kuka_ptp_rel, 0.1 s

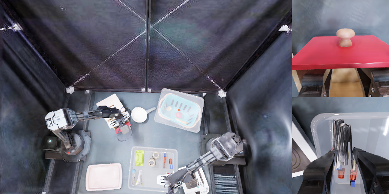R joints 31 12 18 2 61 -56, -197 -154 58, -1 -5 -100, 5 100 -5, 28. L joints 29 6 33 -7 49 87, 149 170 38, -6 -7 -100, -58 82 -2, 29. Camera -222 1 1250, 44 0 -90, 2 -100 1

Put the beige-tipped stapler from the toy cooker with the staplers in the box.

R: PTP_REL {A1 -0.04, A2 0.04, A3 0.09, A4 0.02, A5 -0.01, A6 0.02}
R: GRIP(40.0)
L: PTP_REL {A1 -0.03, A2 0.08, A3 0.01, A4 -0.01, A5 -0.09, A6 0.00}
L: GRIP(29.8)
